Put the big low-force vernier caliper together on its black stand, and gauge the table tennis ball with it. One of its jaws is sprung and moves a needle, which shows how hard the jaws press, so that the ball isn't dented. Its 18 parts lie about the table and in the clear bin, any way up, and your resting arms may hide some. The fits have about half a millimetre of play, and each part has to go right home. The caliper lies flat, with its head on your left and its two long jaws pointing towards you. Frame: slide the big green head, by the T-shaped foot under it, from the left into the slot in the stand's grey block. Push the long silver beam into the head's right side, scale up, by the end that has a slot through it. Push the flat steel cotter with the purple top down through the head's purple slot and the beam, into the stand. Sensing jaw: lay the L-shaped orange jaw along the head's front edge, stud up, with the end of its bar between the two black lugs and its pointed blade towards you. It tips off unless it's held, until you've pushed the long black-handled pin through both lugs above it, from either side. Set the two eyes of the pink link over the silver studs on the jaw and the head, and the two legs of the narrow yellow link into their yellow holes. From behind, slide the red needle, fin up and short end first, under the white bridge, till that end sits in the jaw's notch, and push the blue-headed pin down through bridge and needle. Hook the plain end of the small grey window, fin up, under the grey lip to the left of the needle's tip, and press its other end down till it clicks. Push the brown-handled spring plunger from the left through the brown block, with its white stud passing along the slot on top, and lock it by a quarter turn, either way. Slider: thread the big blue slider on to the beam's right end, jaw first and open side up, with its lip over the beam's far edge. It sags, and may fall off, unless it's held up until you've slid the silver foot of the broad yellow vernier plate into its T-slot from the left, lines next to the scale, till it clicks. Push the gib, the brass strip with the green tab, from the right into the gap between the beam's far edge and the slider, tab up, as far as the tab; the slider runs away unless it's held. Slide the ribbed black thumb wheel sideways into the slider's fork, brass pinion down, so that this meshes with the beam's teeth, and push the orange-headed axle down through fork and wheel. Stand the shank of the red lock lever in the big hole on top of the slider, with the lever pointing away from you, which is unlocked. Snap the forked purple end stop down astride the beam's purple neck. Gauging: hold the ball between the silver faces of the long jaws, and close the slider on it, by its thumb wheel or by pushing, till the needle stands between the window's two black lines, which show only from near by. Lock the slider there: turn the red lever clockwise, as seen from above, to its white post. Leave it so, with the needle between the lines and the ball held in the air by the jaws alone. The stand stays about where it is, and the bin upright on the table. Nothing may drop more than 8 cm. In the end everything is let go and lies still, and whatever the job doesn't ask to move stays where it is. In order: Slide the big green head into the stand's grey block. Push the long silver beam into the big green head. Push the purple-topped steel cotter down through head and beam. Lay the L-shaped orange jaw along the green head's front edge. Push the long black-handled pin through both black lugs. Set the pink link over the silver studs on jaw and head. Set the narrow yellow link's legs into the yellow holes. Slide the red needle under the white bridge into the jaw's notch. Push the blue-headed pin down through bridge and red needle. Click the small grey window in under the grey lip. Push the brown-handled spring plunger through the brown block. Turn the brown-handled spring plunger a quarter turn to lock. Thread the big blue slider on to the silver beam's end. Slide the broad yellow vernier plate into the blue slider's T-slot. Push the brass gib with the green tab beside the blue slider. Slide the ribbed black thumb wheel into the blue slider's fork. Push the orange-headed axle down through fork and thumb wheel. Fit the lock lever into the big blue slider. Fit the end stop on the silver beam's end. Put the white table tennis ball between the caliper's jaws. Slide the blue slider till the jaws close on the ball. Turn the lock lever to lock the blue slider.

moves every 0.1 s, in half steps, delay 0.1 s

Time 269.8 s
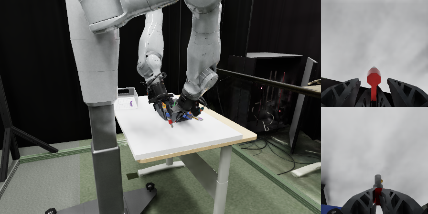C519 R514585465464586535430500429007e527462402 L510586468536586465570500571033e490457524

L504512500502498501493
L502504501502498501493
hold
hold
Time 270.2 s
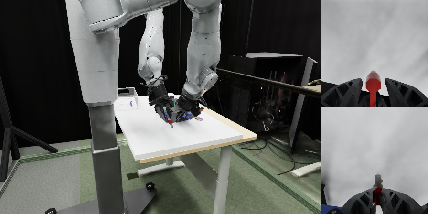C519 R514585465464586535430500429007e527462402 L511587468536587466570500572027e490458524

hold
hold
L500502500500500500474
L500502500500500500474
L500502500500500500484
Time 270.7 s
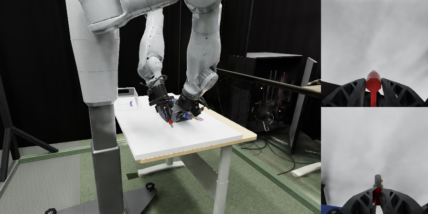C519 R514585465464586535430500429007e527462402 L511588468536587466570500572017e490458524

L502500501500500500484
L502500501500500500484
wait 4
R500500500500500500514
hold
R500500500500500500511
hold
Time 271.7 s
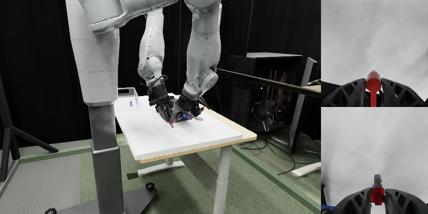C519 R514585465464586535430500429019e526462402 L511588468536587466570500572017e490459524

hold
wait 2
R504488493
R509476489
R515462483493506496500
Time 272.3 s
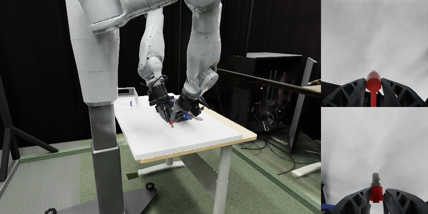C519 R514584464464586535430500429019e526461401 L511588468536587466570500572017e490459524

R513454478486512492500
R503454476476522486521
R491458476467530478521
R484464481471526478512 L500486500
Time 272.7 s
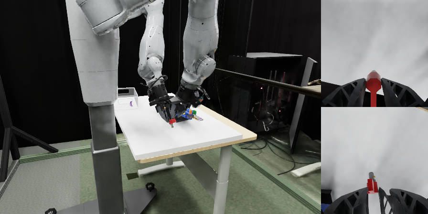C519 R515577459475593526421496439033e523452397 L511588468536587466570500572017e490458524

R483470485478520482500 L500472500
R488480493484514488500 L508448507499490506490
R492488498491508492500 L515432514498482511490
R500494500496504495500 L529436522498472515490
